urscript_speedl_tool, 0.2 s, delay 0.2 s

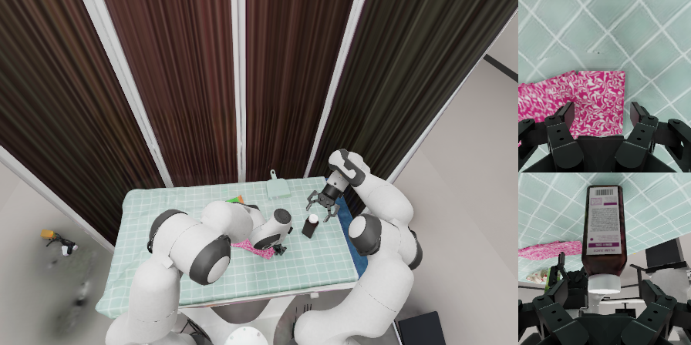R 288 1000 574, -53 58 -62, 76 0 -65, 85. L 80 1133 469, -8 100 3, 80 9 -59, 65. Camera 1161, 2 77 64, 100 -2 0

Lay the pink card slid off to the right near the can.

speedl(in_tool([0.000, 0.000, 0.000, 0.00, 0.00, 0.00]), a=5) # right
rq_move(1) # right
speedl(in_tool([-0.002, 0.004, 0.015, 0.00, 0.00, 0.00]), a=5) # left
rq_move(60) # left
